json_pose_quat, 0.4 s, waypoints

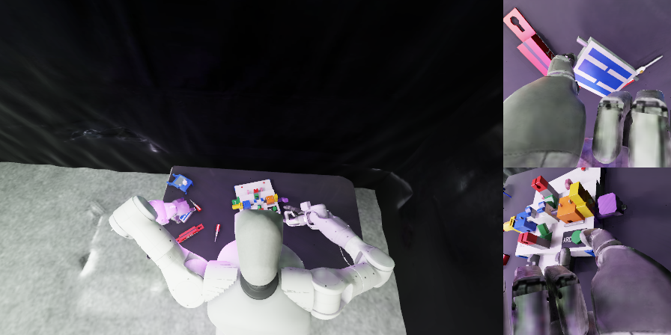R 423 -125 104, 71 63 -32, 70 -69 19, 25, tips -39 -78 198, -35 -108 196, -18 -75 99, 1 -78 91, 19 -87 80. L 353 411 85, 11 22 -97, 81 -59 -4, 71, tips -53 58 200, -54 143 200, -17 75 101, 3 76 93, 21 82 84. Camera -86 36 1324, 53 2 -85, 8 -100 2
{"right": {"position": [0.423, -0.125, 0.104], "rotation": [0.152, -0.728, -0.362, -0.562], "gripper": 0.025, "thumb": [-0.039, -0.078, 0.198], "index": [-0.035, -0.108, 0.196], "middle": [-0.018, -0.075, 0.099], "ring": [0.001, -0.078, 0.091], "little": [0.019, -0.087, 0.080]}, "left": {"position": [0.353, 0.411, 0.085], "rotation": [0.073, -0.885, -0.449, -0.100], "gripper": 0.071, "thumb": [-0.053, 0.058, 0.200], "index": [-0.054, 0.143, 0.200], "middle": [-0.017, 0.075, 0.101], "ring": [0.003, 0.076, 0.093], "little": [0.021, 0.082, 0.084]}}

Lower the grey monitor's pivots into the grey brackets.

{"right": {"position": [0.428, -0.131, 0.116], "rotation": [0.056, -0.621, -0.551, -0.555], "gripper": 0.027}, "left": {"position": [0.319, 0.263, 0.106], "rotation": [0.058, -0.936, -0.327, -0.112], "gripper": 0.063}}
